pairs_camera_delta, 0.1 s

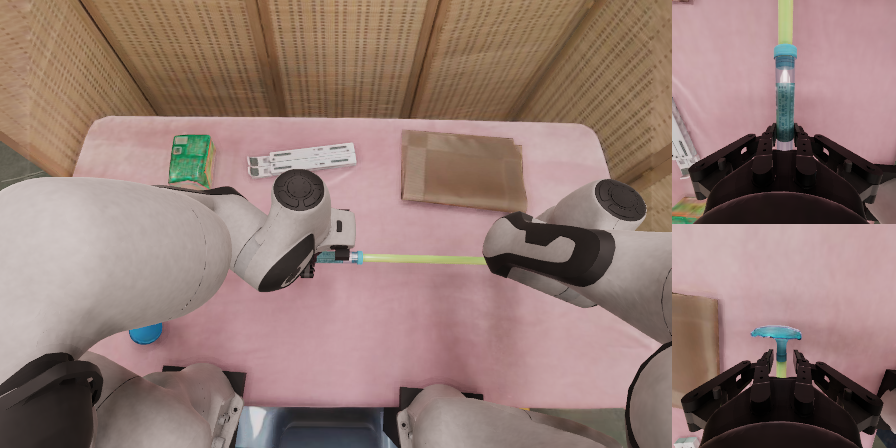R 379 80 818, -2 35 94, -1 94 -35, 32. L -57 69 817, -2 36 93, -1 93 -36, 25. Camera 878, 2 -36 -93

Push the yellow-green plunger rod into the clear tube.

R: position x=+3 y=-2 z=+7 rotation rx=-0.9 ry=-0.1 rz=+0.0 grip=-11 | L: rotation rx=-0.1 ry=+0.0 rz=+0.1 grip=-25
